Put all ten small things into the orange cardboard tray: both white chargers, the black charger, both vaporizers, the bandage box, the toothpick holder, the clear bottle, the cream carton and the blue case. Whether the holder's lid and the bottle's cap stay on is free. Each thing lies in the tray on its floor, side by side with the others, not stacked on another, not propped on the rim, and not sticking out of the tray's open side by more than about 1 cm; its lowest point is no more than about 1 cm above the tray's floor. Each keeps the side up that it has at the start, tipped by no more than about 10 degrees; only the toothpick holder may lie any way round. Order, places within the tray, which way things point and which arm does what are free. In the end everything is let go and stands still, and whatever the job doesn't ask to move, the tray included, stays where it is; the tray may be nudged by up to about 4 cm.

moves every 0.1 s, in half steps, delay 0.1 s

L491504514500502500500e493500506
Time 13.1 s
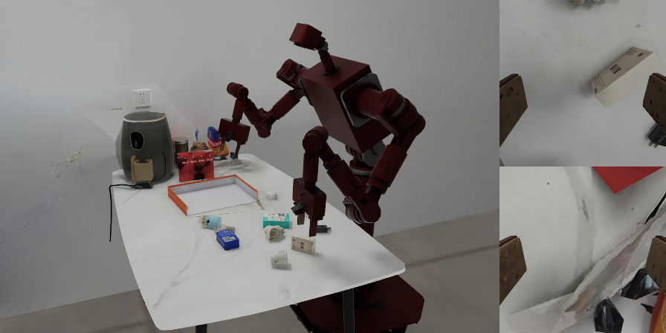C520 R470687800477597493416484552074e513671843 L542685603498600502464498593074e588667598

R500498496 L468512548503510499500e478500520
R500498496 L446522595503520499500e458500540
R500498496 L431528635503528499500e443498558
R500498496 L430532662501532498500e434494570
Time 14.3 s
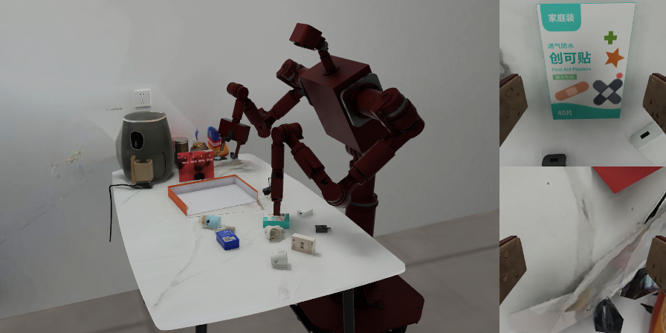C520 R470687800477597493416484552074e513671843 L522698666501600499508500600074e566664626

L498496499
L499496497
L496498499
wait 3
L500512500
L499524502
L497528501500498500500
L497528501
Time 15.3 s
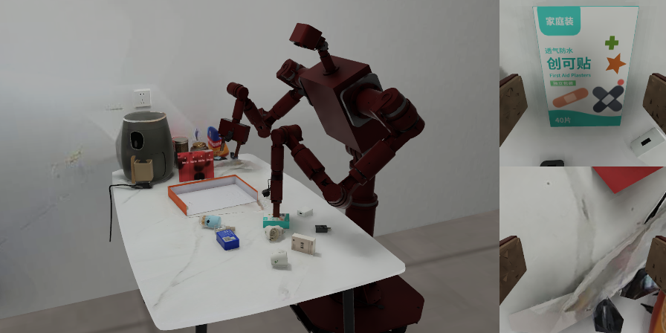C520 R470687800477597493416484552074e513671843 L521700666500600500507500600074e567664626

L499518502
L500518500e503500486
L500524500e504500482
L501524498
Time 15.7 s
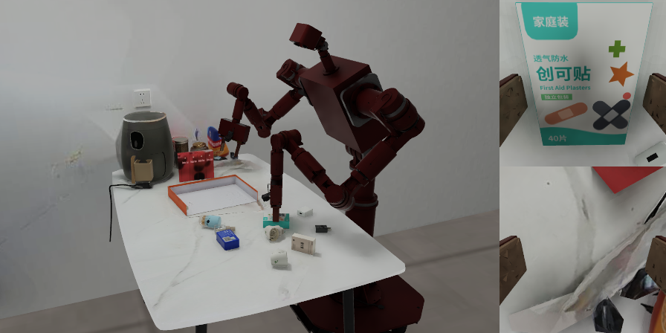C520 R470687800477597493416484552074e513671843 L521705666500600500507500600074e568665625

L500522500
L500520500
L501518498
L501512498
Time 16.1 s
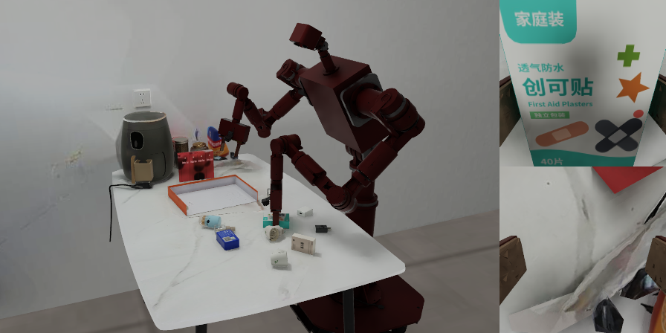C520 R470687800477597493416484552074e513671843 L521709666500600500506500600074e569666624

L500504500500500500482
L500500500500500500482
L500500500500500500493
hold
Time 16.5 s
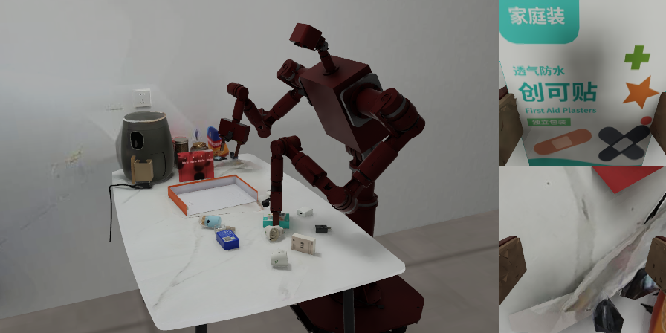C520 R470687800477597493416484552074e513671843 L521710666500600500506500600061e570666623

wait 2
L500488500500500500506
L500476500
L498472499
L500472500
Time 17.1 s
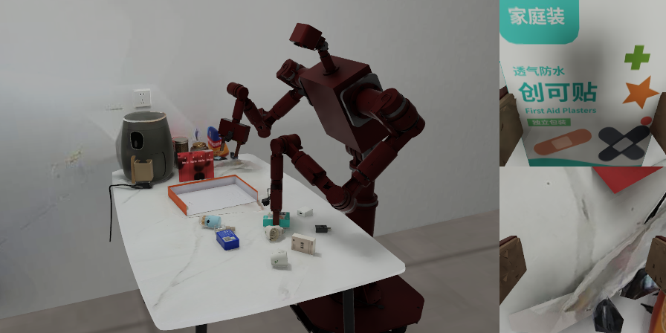C520 R470687800477597493416484552074e513671843 L521708666501600499506501600061e569665624

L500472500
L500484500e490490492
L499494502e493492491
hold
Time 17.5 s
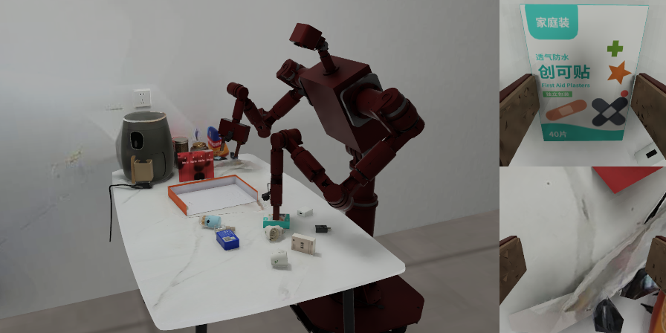C520 R470687800477597493416484552074e513671843 L521703666501600500506500600058e567664623

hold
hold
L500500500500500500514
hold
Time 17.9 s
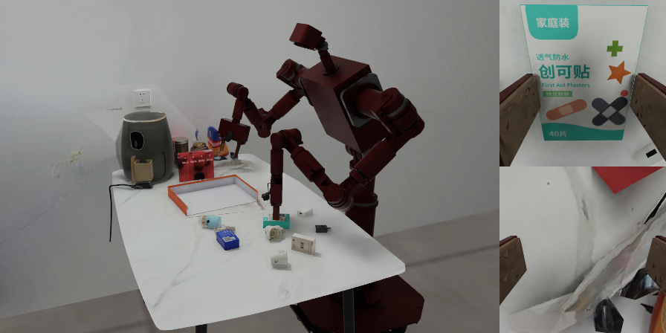C520 R470687800477597493416484552074e513671843 L521703666501600499506500600067e567663623

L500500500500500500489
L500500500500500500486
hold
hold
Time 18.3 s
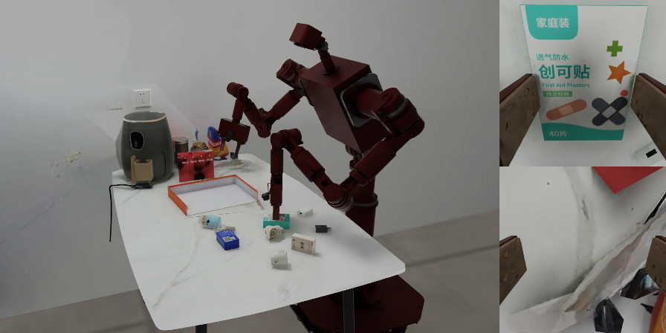C520 R470687800477597493416484552074e513671843 L521703666500600500506500600058e567663623

hold
L501502498500500500516
L503504499500502500516
hold
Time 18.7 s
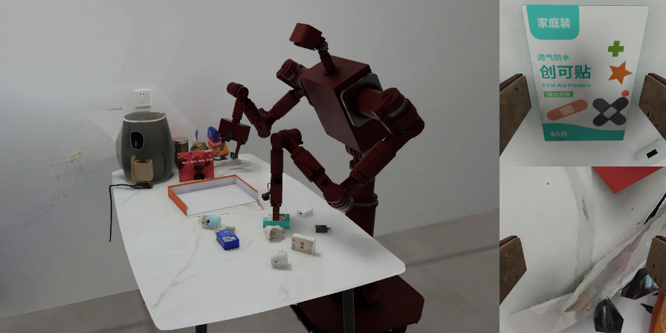C520 R470687800477597493416484552074e513671843 L521703666500600499506501600071e567663623

hold
L501512498
L501524498
L500528500
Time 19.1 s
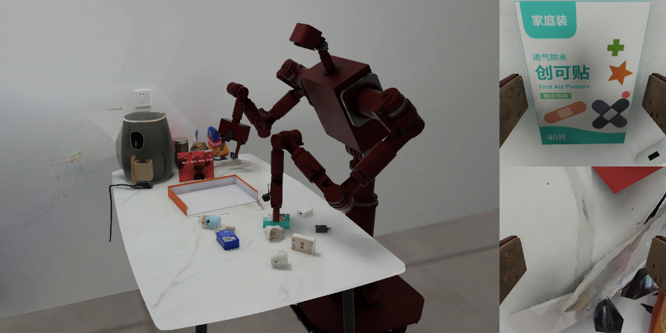C520 R470687800477597493416484552074e513671843 L521705666500600500507500600073e567664622

L500522500
L500518500
L500518500
L500516500
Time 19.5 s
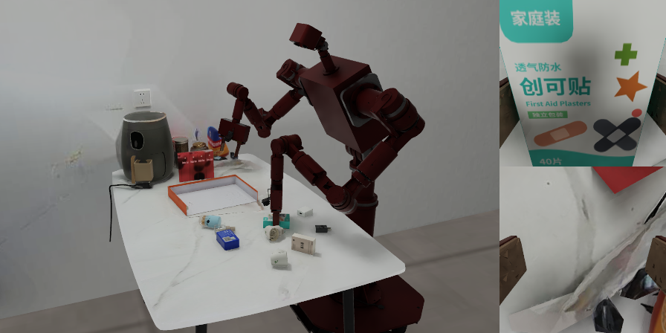C520 R470687800477597493416484552074e513671843 L521709666500600500507500600073e569665622

L501508498500500500483
L500502500500500500483
L500500500500500500493
hold
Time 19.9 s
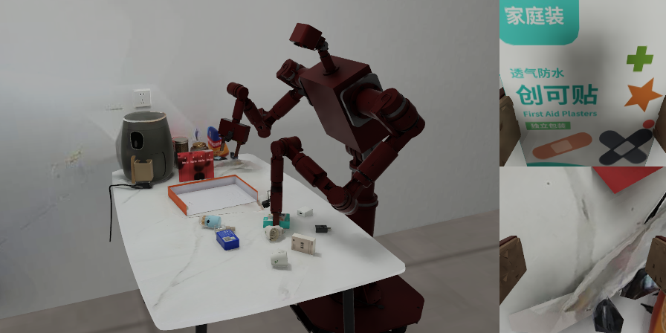C520 R470687800477597493416484552074e513671843 L521711666500600500507500600061e570665622

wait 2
L500488500500500500506
L502476501
L500472500
L500472500
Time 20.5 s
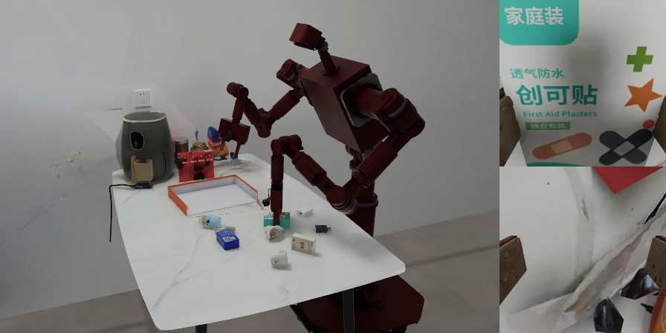C520 R470687800477597493416484552074e513671843 L521708665500600499507501600061e569665622

L500472500
L499478502e485486494
L497490501e489490494
hold
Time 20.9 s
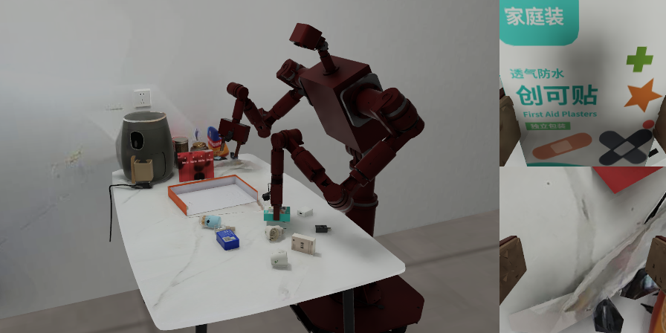C520 R470687800477597493416484552074e513671843 L521703666500600500507500600061e566663622

hold
hold
L495500507500496500500e494496504
L480502525501486498500e479486516
L462504546501472496500e462472529
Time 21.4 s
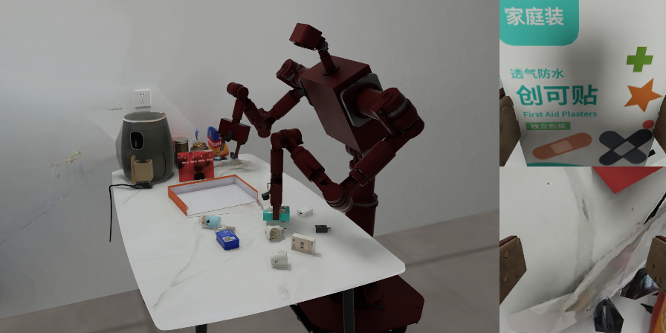C520 R470687800477597493416484552074e513671843 L520703667500600500504500600061e565661623

L447502564501462498500e449460541
L438500571500454500500e444452548
L436496570500450500500e445446552
L436492564499450502500e451444552
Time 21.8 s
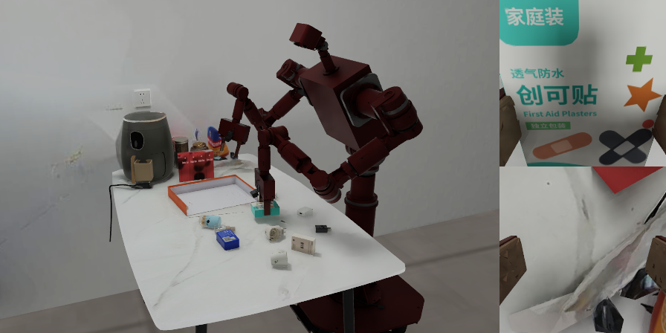C520 R470687800477597493416484552074e513671843 L509704680502600500472500596061e555654631

L443492551499454504500e459448547
L456492539499464504500e471458538
L473494522499478502500e482472525
L488496509500492500500e492488510
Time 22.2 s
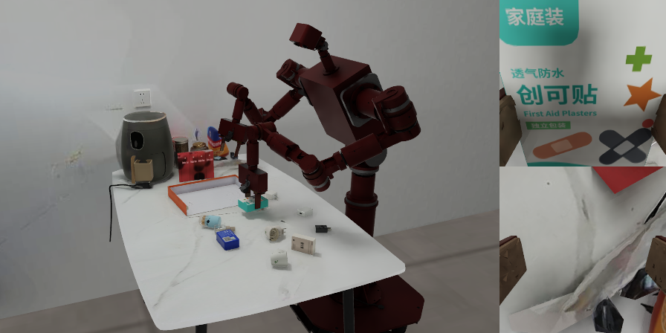C520 R470687800477597493416484552074e513671843 L498703689500600500445500583060e547644639

hold
hold
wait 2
L500512500
L502524501
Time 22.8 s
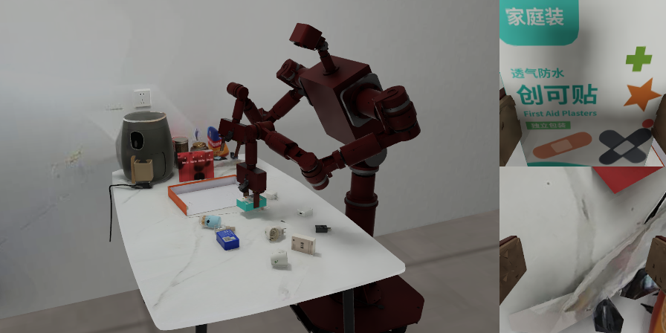C520 R470687800477597493416484552074e513671843 L497703690500600500443500582060e547643640

L502528501
L500526500e496492494
L500518500e491486490
L499512497
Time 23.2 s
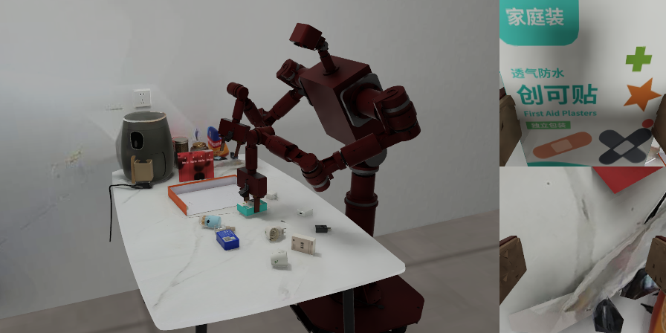C520 R470687800477597493416484552074e513671843 L498708691500600500443500582061e547644640

L498510499
L500508500
L500504500498500499514
L500500500498500499513e492488497
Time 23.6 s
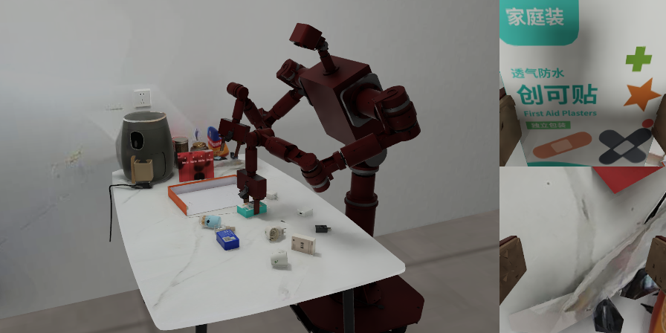C520 R470687800477597493416484552074e513671843 L497710690500600500443500582065e547643639

Le494490493
hold
hold
hold
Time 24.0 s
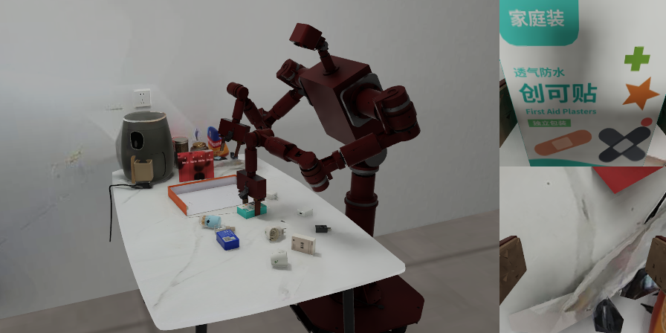C520 R470687800477597493416484552074e513671843 L497710690501600499443501582073e546642639

L500488500
L500476500
L500472500
L500472500
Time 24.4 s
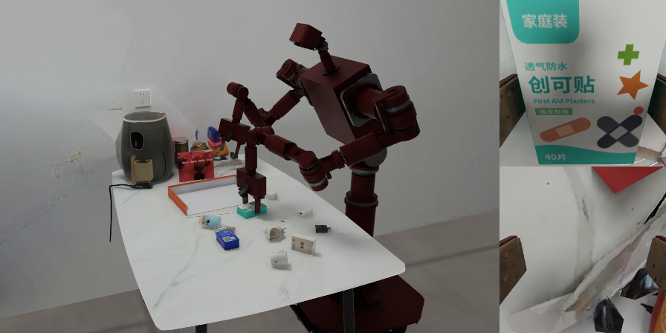C520 R470687800477597493416484552074e513671843 L497707690501600499443501582073e545641639

L500478500e486474486
L500476500e485470484
L499472497
L498482499
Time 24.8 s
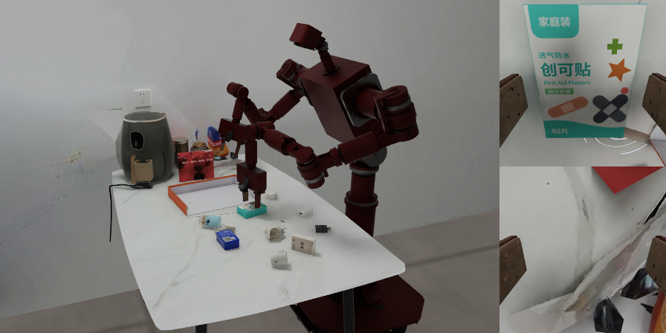C520 R470687800477597493416484552074e513671843 L498702690501600499443501582073e543637637

L500494500
hold
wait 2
L503498486501500498500e502504488
L512494449503504491500e507512462
